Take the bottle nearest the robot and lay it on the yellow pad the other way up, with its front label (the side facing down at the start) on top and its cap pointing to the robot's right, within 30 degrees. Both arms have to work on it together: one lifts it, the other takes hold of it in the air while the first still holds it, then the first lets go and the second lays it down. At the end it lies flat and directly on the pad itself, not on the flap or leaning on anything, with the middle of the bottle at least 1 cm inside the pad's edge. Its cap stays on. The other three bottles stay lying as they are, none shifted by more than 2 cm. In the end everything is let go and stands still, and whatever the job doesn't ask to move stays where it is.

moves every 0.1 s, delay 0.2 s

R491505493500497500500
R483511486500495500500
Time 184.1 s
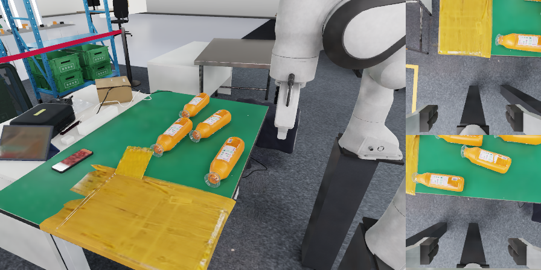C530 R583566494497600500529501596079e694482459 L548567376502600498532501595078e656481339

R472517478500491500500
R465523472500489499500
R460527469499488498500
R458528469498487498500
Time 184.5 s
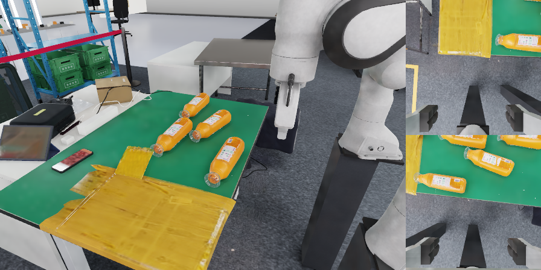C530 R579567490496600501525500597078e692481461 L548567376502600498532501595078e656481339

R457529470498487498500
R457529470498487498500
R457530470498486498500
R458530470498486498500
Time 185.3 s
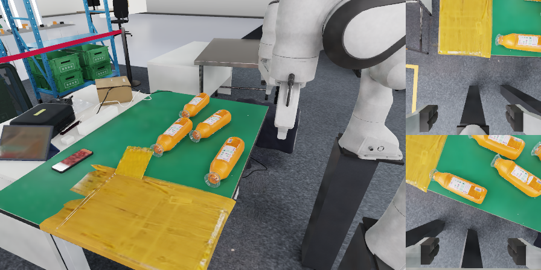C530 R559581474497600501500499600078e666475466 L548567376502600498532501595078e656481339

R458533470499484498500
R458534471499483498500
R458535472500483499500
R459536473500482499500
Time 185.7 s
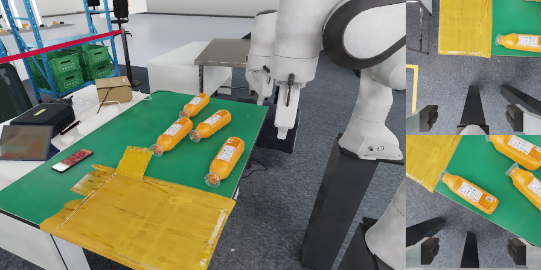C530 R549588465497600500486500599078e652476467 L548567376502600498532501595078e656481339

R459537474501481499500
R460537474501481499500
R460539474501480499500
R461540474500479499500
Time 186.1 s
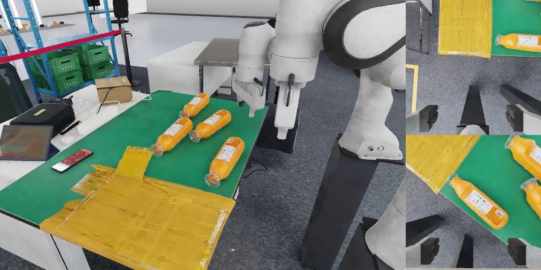C530 R539596458498600499470500595078e638479467 L548567376502600498532501595078e656481339

R464538476500480499500
R464539477500479499500
R464540477501478499500
R469535480501481499500
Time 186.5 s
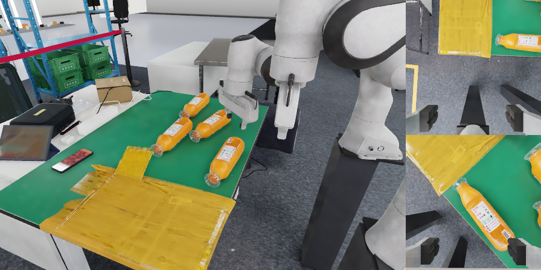C530 R530605451499600499453500588078e625484467 L548567376502600498532501595078e656481339

R470538480500479499500
R470541480500477500500
R476533485500481500500
R478536486500480500500
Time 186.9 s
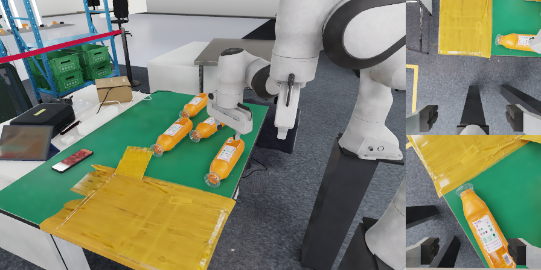C530 R523613445500600499437500578078e614491466 L548567376502600498532501595078e656481339

R480535487500480500500
R482530488500482500500
R484530490500483500500
R487528491500483500500
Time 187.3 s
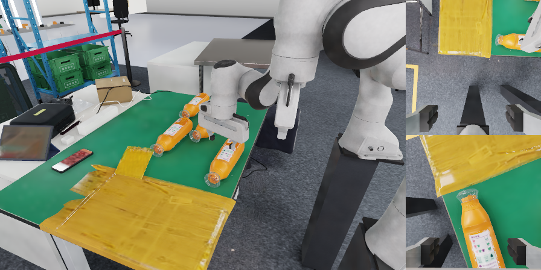C530 R518621442500600499424501565078e607497466 L548567376502600498532501595078e656481339

R488525493500485501500
R490523494500486501500
R492521495500488501500
R493518495500489500500
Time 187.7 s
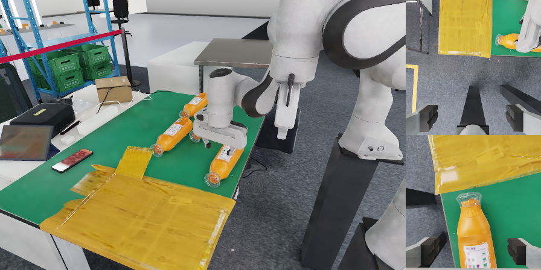C530 R516628440501600500415501553078e602502466 L548567376502600498532501595078e656481339

R494517496500491500500
R494517496500492500500
R495516497500494501500
R495515497500496501500
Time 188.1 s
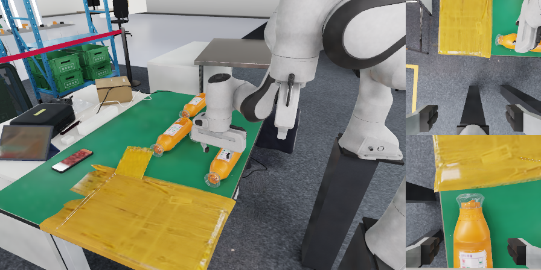C530 R515631439501600500411501546078e600504466 L548567376502600498532501595078e656481339

R496512497
R496510498
R496508498
R496507498
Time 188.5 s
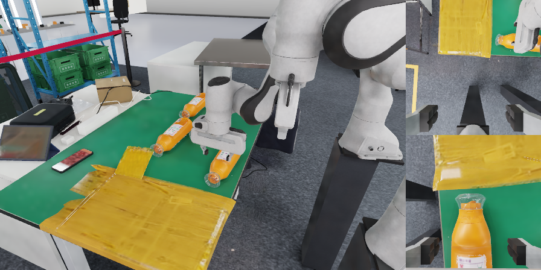C530 R515633439501600500410501544078e599506466 L548567376502600498532501595078e656481339

R496507498
R496507498
R497507498
R498505499
R499503499
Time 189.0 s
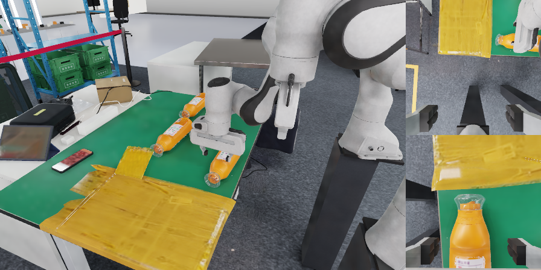C530 R514634439500600500410500543078e598506466 L548567376502600498532501595078e656481339

hold
hold
hold
hold
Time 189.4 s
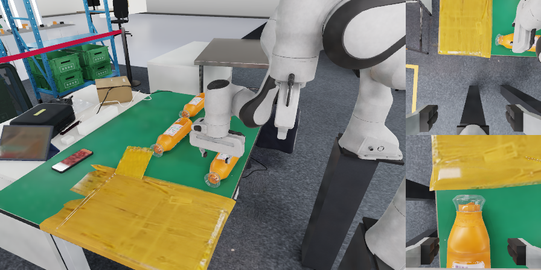C530 R514636439500600500409500542078e597508466 L548567376502600498532501595078e656481339

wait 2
R501506497
R502513493
R502523493
R502530493
R500529496
R498527499
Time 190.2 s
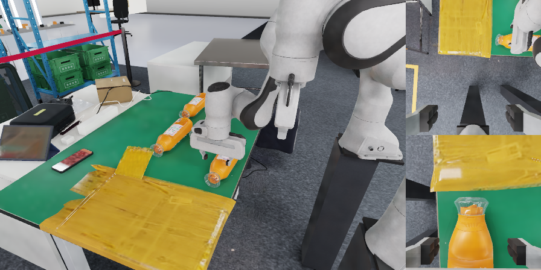C530 R515638437500600500409501541078e596509466 L548567376502600498532501595078e656481339

R497523501501503500500
R496519502501503500500
R496515502501503501500
R497513502501503501500
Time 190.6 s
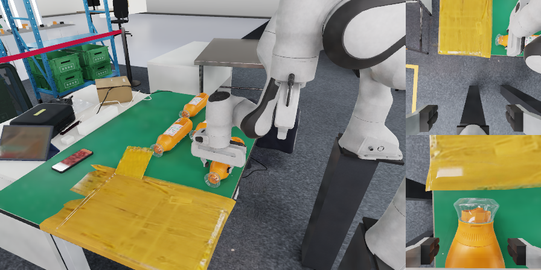C530 R516645436501600499408502540078e593514465 L548567376502600498532501595078e656481339

R497512502502503501500
R498511501502503501500
R498510501502503501500
R498509501501503501500
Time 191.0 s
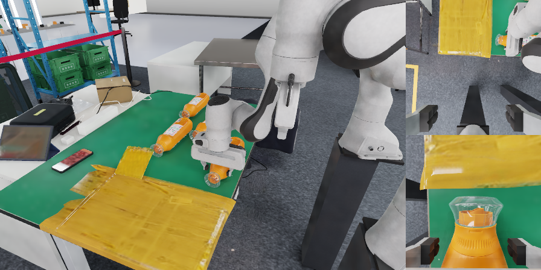C530 R515649436501600499409502541078e592516465 L548567376502600498532501595078e656481339

R498508502
R498506502
R498505503502502501500
R498503502
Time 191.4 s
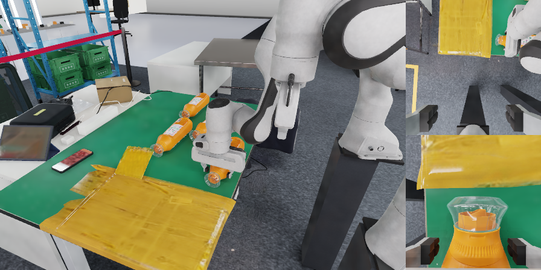C530 R516651436501600498409502541078e591517465 L548567376502600498532501595078e656481339

R498503502502502501500
R497502502501503501500
R498502502501503501500
R498502502
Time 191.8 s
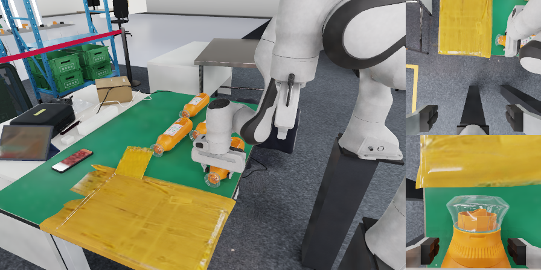C530 R516651436501600499409502541078e591518465 L548567376502600498532501595078e656481339

R499502501
hold
hold
hold
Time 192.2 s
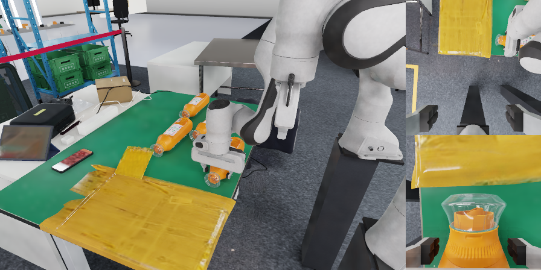C530 R515652436500600500409501543078e591518464 L548567376502600498532501595078e656481339

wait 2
R500500500500500500460
R500500500500500500460
R500500500500500500460
R500500500500500500460
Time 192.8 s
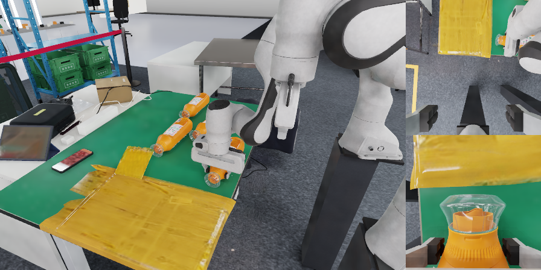C530 R515652436500600500410500543065e591518464 L548567376502600498532501595078e656481339

R500500500500500500460
R500500500500500500460
R500493500 L494498504502497496500
R500486500 L488497508504494492500
